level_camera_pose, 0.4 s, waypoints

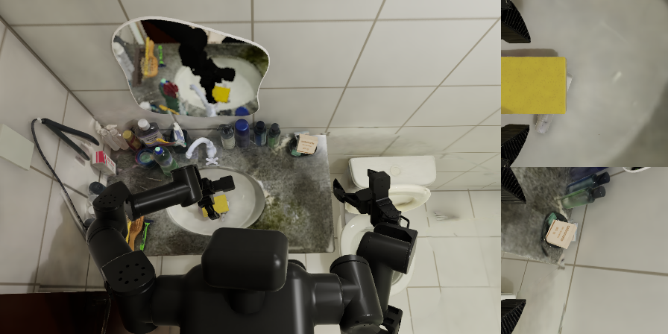R 310 1091 349, -22 59 77, 96 -1 28, 105. L -167 1405 324, 17 98 -4, 24 -8 -97, 94. Camera 1318, -1 94 33, 100 1 0
R578773337478559577596499528105 L458851331517598496524492403094

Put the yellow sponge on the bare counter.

L458853330517598496524492403048
